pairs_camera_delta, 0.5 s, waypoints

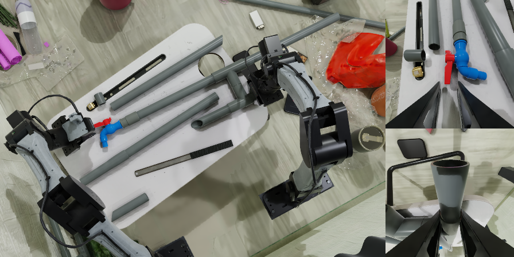R 187 -97 1294, -24 25 94, 44 89 -13, 33. L -307 3 1271, 60 -22 77, 45 88 -10, 32. Camera 1285, 0 -14 -99

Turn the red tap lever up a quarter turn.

R: position x=+1 y=+0 z=+0 rotation rx=+0.2 ry=+0.1 rz=+0.0 grip=-33 | L: position x=+11 y=-3 z=+6 rotation rx=-1.1 ry=+0.6 rz=+0.2 grip=-1
